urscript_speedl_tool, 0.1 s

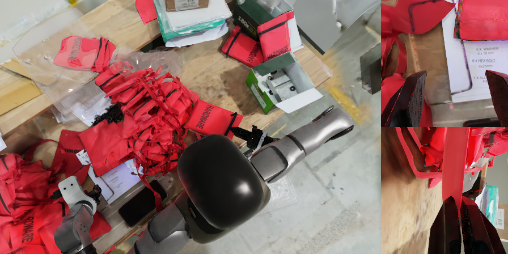R 127 780 216, -86 24 46, -21 -97 12, 3. L -328 766 20, -26 87 42, 85 0 52, 50. Camera 876, -2 96 28, 100 2 0

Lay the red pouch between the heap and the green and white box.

speedl(in_tool([-0.102, 0.029, -0.031, -0.29, -0.52, 0.22]), a=5) # right
rq_move(255) # right
speedl(in_tool([0.000, 0.000, 0.000, 0.00, 0.00, 0.00]), a=5) # left
rq_move(99) # left
